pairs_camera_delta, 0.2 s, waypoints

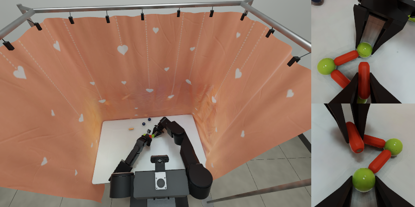R -17 313 1330, -63 76 15, -64 -62 46, 33. L -56 333 1269, 36 8 93, 87 33 -36, 17. Camera 1252, -1 -63 -78

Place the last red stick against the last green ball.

R: position x=+0 y=-5 z=-2 rotation rx=+0.1 ry=-0.2 rz=+0.6 grip=-10 | L: position x=+1 y=-2 z=+0 rotation rx=+0.2 ry=+0.2 rz=+0.2 grip=-15
